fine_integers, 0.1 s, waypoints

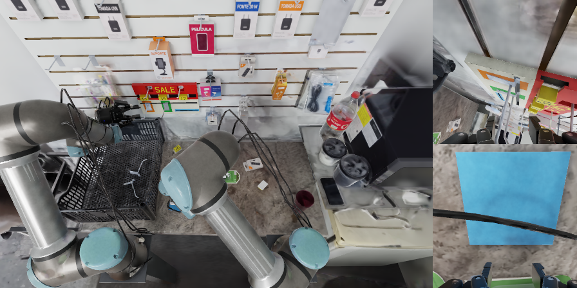R 367 147 38, 42 -4 -91, 9 100 0, 52. L 602 340 339, 36 -91 -20, 30 -9 95, 45. Camera -128 -32 1162, 55 0 -83, 0 -100 0
36746,14682,3815,1272,27010,-253,5184,60204,33991,33850,16865,5384,917,4483

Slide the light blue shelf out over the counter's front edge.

36746,14682,2815,1220,27060,-298,5180,60220,33918,33803,16822,5369,900,4424
